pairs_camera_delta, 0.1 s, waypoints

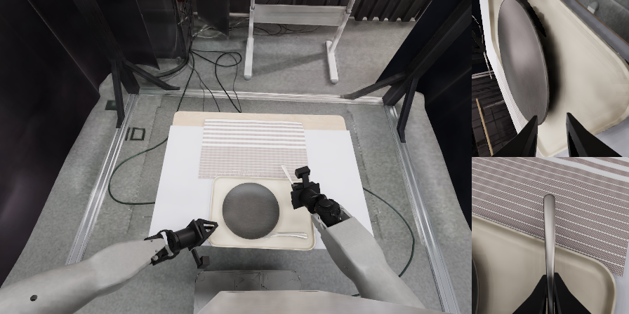R 215 108 859, -22 -27 94, 95 -28 15, 7. L -77 241 800, 73 -10 68, -49 61 62, 25. Base. Head 0 64. Camera 875, 0 -46 -89

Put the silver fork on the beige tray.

R: position x=+10 y=+18 z=-6 rotation rx=-0.4 ry=-1.1 rz=-2.8 grip=-7 | L: position x=+0 y=+1 z=-1 rotation rx=+0.0 ry=+0.0 rz=-0.1 grip=+1 | base forward=+0 left=+0 turn_left=+0.0
